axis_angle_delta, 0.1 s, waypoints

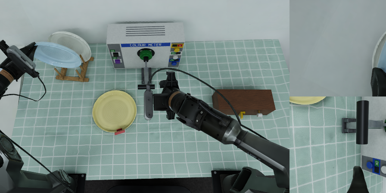R 287 -51 219, 60 25 -76, 78 0 62, 39. L 437 385 264, 92 -33 -22, -36 -44 -82, 3. Camera 3 -5 858, 38 2 -92, 0 -100 -2

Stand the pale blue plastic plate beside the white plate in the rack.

right position: -0.4 -0.2 -0.2; rotation: -0.27 0.94 0.21 1.1; gripper: 4.0
left position: 0.0 0.0 0.0; rotation: 0.07 -0.30 0.95 0.4; gripper: 0.0
